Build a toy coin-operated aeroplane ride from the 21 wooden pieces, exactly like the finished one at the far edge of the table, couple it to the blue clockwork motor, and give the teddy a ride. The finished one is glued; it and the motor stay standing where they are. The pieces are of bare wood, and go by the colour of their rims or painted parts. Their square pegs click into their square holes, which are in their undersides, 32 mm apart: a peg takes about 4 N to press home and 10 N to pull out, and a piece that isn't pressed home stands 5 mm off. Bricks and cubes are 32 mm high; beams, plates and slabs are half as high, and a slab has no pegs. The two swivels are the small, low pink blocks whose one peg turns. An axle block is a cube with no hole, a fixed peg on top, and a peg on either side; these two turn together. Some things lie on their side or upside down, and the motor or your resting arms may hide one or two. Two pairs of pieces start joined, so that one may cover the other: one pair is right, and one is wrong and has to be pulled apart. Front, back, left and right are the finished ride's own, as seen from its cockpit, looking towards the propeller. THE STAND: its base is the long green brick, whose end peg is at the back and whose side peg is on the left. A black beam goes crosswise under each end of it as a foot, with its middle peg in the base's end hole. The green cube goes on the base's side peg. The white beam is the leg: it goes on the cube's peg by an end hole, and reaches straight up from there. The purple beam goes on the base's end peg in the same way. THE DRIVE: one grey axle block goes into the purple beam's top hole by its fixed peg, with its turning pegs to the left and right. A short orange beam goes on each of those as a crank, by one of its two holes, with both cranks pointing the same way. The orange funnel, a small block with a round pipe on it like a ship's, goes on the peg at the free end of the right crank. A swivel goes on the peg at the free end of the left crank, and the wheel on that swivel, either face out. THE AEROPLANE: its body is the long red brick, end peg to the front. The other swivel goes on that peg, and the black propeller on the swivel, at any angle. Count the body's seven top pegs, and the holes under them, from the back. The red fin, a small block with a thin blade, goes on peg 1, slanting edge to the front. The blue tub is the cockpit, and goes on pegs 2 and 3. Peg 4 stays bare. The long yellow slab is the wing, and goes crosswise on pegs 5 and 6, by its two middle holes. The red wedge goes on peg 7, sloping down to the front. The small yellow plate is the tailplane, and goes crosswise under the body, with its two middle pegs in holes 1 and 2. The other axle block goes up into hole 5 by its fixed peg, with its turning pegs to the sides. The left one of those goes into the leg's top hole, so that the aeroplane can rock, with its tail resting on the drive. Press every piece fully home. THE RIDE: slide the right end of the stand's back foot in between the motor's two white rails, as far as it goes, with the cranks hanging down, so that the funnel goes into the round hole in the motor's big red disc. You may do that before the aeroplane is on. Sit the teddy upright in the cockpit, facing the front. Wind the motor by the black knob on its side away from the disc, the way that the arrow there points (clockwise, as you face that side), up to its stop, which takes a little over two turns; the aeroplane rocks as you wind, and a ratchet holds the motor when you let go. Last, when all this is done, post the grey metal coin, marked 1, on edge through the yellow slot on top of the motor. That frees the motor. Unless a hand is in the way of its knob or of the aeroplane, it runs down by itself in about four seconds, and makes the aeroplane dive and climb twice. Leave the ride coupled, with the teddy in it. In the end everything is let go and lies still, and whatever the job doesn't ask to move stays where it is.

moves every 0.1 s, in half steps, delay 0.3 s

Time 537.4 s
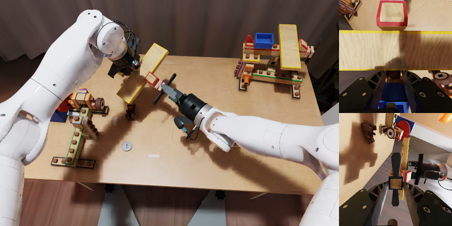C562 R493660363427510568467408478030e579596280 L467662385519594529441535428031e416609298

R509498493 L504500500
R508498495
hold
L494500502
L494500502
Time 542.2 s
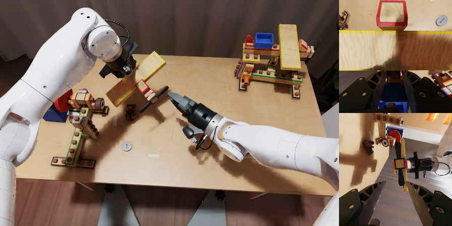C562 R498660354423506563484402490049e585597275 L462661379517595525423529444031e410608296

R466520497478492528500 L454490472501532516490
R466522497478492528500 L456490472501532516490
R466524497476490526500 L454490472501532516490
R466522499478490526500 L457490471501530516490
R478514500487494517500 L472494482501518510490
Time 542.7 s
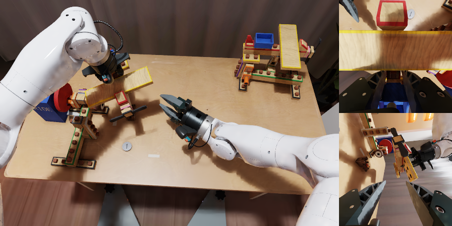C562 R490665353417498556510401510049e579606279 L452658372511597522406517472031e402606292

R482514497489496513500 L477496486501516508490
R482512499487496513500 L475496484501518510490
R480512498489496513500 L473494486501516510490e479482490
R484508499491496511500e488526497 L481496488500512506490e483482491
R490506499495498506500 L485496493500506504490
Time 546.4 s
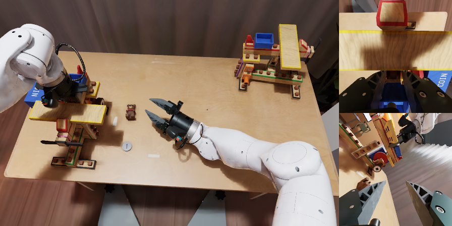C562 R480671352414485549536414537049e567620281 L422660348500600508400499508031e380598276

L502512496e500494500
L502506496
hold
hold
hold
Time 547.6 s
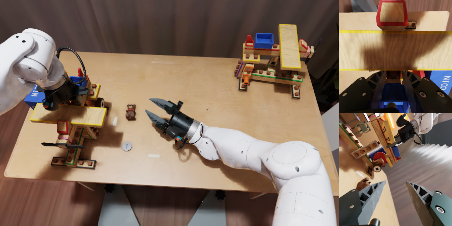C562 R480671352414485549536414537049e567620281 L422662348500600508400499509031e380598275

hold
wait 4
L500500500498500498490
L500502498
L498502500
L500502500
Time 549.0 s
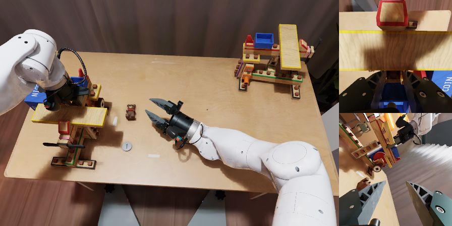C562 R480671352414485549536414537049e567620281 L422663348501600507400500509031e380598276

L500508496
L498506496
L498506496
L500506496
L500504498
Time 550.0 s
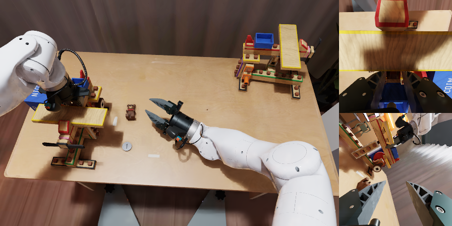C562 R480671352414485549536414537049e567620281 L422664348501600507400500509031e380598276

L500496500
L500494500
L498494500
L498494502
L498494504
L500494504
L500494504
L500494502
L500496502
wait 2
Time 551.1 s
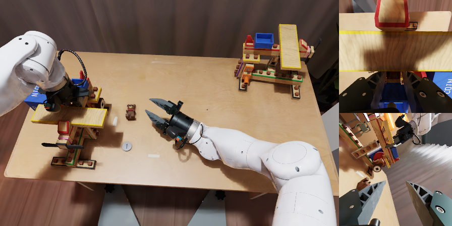C562 R480671352414485549536414537049e567620281 L422664347501600506400500509031e380598275

hold
L500498498502500500490
L500498496504500500490
L499500492506500500490
L499502490508500499490e488522481
L499502492e493520487
L501506494
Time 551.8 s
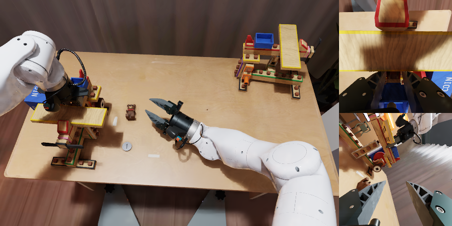C562 R480671352414485549536414537049e567620281 L422663347501600509400500509031e379598275

L500504496
hold
hold
hold
hold
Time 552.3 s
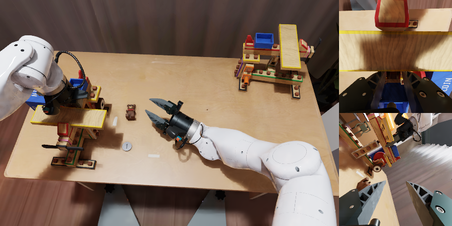C562 R480671352414485549536414537049e567620281 L422663346501599512400500509031e377600272

hold
L500500500504500500490
L500498498508500499490
L500498496510500499490
L500498496512500499490
L500500496512500499490
L500500496510502499490
L500502498508502499490
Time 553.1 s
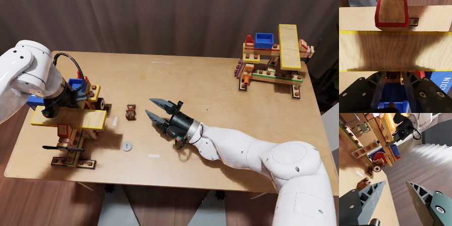C562 R480671352414485549536414537049e567620281 L422663346501598517400500509031e376600269

L500502500506500500490
hold
hold
hold
hold
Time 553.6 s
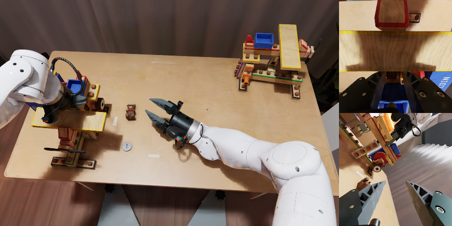C562 R480671352414485549536414537049e567620281 L422663346502597524400500509031e374601266

L500502502
L500502506
L500504506494500500490
L500506506490500501490
L501506508488500501490
L501506508484500501490
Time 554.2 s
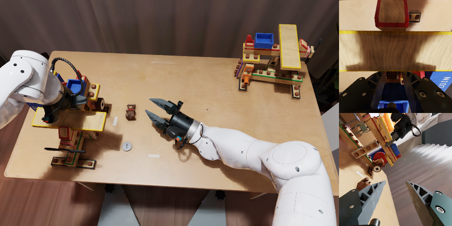C562 R480671352414485549536414537049e567620281 L422664346502597524400500509031e374601266

L501506508484500503490
L501506510486500503490
L502506506492502501490
L500506504
L500508500
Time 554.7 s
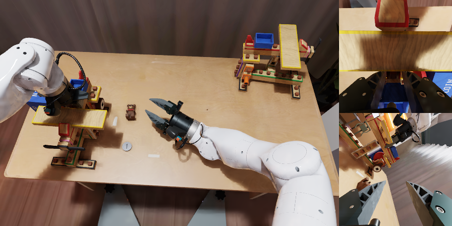C562 R480671352414485549536414537049e567620281 L422665347501599511400500508031e378601272

L500510498
L500512496
L500514496
L502512496
L502512496
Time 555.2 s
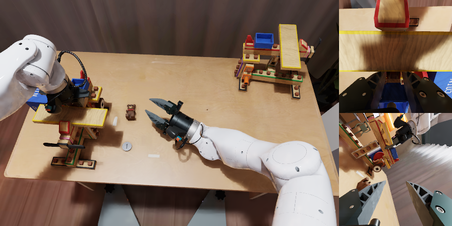C562 R480671352414485549536414537049e567620281 L422666348501599510400500509031e379601274

L502510496
L500508496
L500504496
L500498498
L502496498
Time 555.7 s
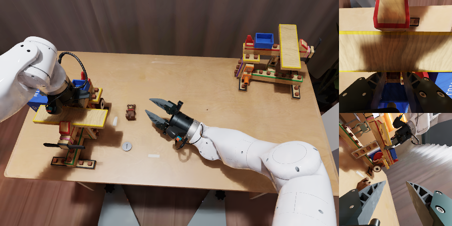C562 R480671352414485549536414537049e567620281 L422667348501599510400500509031e379601274

L500494500
L500494502
L502496502
L502496502
L502496502
L502496502
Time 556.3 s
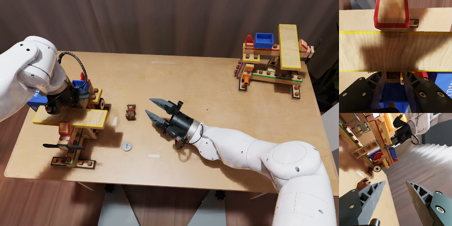C562 R480671352414485549536414537049e567620281 L422666347501600509400500509031e379601274

hold
hold
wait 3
L500502502496500500490
L500504502492500501490
L498502504
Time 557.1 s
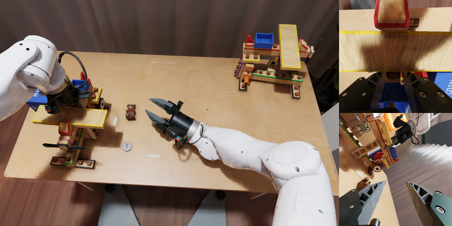C562 R480671352414485549536414537049e567620281 L422666348501600509400500509031e379600274

L498502504496500502490e507484509
hold
hold
L496502500
L496502500
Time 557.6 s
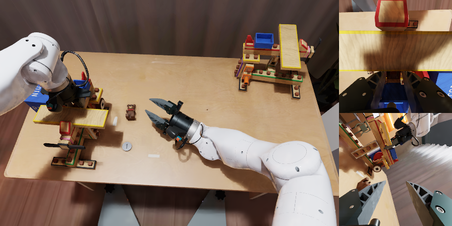C562 R480671352414485549536414537049e567620281 L422667348500600505400500509031e381596277

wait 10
L498502500500500500519
L498502500500500500519
L500500498500500500516
hold
hold
hold
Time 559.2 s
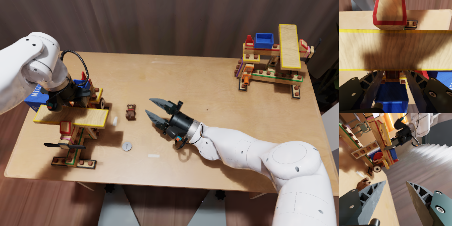C562 R480671352414485549536414537049e567620281 L422667348500600505400499509048e381595277

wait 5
R496506500494506504515 L500478498
R492510499487512507515 L500456498
R485518493479518512509 L498442504
R486518495477522514500 L498440504
R483522493475522514500 L500462504
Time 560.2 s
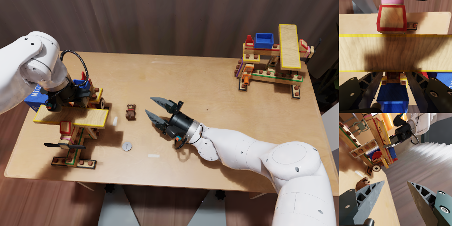C562 R479672353416485553538416538059e567621280 L422665347500600504400500509049e380594277

R481520494473522514500 L500484504
R479520494473522514500 L500494502
R477520494475522514500 L500496500e502512502
R479520494475524516500 L500496500e502512502
R479518494475524516500 L502500500
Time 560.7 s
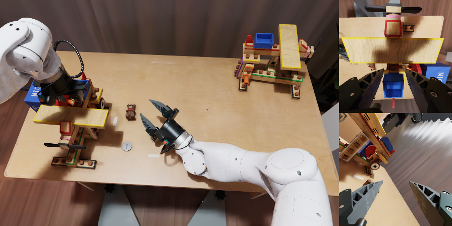C562 R476677353431490571556430545064e566625278 L422656347500600505400500509049e380591277

R477518492475522514500
R479518494475522514500e483532483 L498496502
R479518494475524516500e478534482 L498496502e502510502
R481522494473524516500 L498498502e502514502
R477520492475524516500 Le502512502
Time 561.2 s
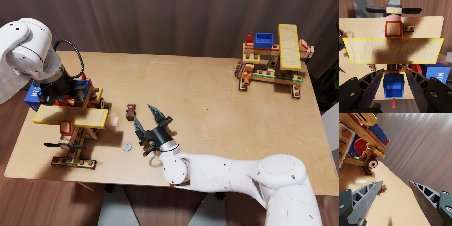C562 R472682353449500586573448544064e562631276 L422656347500600505400500509049e380591277

R479518494475524516500
R475518492475522516500
R477518494475524514500 L498496502
R477518494475524514500
R478518496475524516500 Le502510502
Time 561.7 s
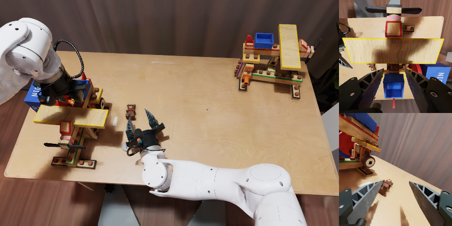C562 R468688352470517594589471534064e554638273 L422656347500600505400500509049e380592277

R480518496475524516500 Le502510502
R482518496477522514500 Le502510502
R486510497487514509500 Le502510502
R490510497489512507500e477514486 Le502510502
R492512497487514507500e475514486 Le502510502
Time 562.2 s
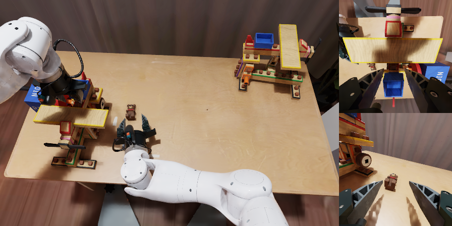C562 R464692351485534593597487520064e545643271 L422656347500600505400500509049e380591277

R490514495485514509500 Le502512502
R492508497488510505500 Le502512502
R494508499488510505500 Le502512502
R492510499487512507500 Le502512502
R492508499490510505500 Le502512502
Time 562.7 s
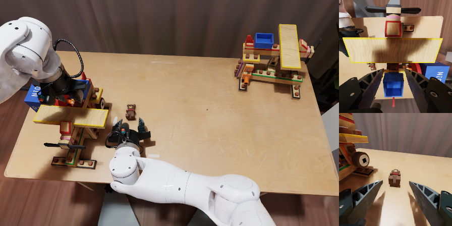C562 R461695350494544589600496509064e538645269 L422656347500600505400500509049e380591277

R496504498 Le502512502
Le502512502
Le502512502
Le502512502
R503510514504498504500
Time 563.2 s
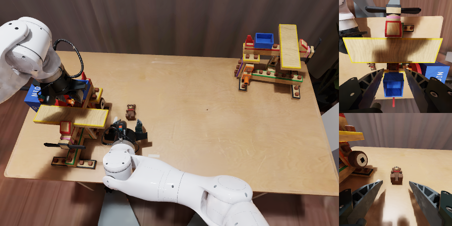C562 R460696350498550587600500503064e534646268 L422656347500600505400500509049e380591277

R504518528511494507500
R507522532508496505500
R506520528
R500512522
R498506520
R497506516
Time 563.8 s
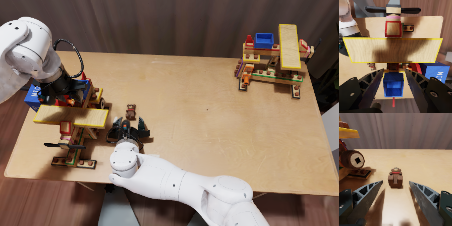C562 R461701355494546589600503506064e534646268 L422656347500600505400500509049e380591277

R497504516
R497502514
R497502514
R497504514
R499502510502498500460
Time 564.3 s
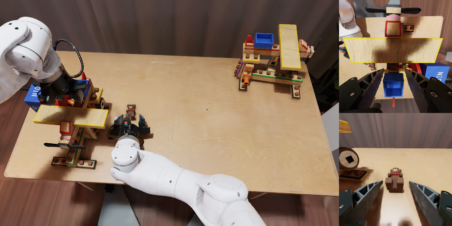C562 R460703359494546589600503505064e531645269 L422656347500600505400500509049e380591277

R498498504502500500460
R498496502502500500460
R498498502500500500466
R500498502500498500466
R500498502500498500466
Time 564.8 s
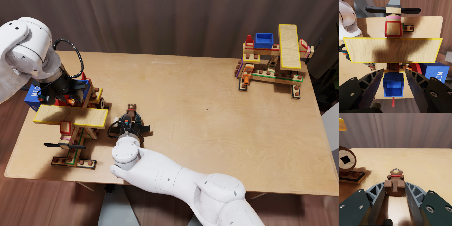C562 R460703361494545589600503506035e530645269 L422656347500600505400500509049e380591277

R500498502
hold
hold
hold
R500476498 L528492502502494496500
